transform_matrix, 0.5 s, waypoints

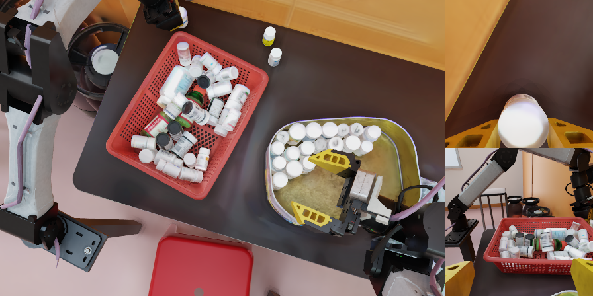R 284 -90 197, -4 100 0, 100 4 -2, 74. L 536 298 47, 26 -34 -91, -77 -64 2, 34. Camera 164 8 768, 19 8 -98, 44 -90 1
right matrix: 0.018 0.999 -0.044 0.284 0.000 0.044 0.999 -0.090 1.000 -0.018 0.001 0.197; gripper: 0.074
left matrix: 0.585 -0.769 0.259 0.536 -0.691 -0.639 -0.337 0.298 0.424 0.018 -0.905 0.047; gripper: 0.034

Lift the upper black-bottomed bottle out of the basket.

right matrix: 0.017 0.999 -0.044 0.284 0.000 0.044 0.999 -0.090 1.000 -0.017 0.001 0.197
left matrix: 0.594 -0.769 0.238 0.535 -0.687 -0.638 -0.347 0.299 0.419 0.043 -0.907 0.034; gripper: 0.048
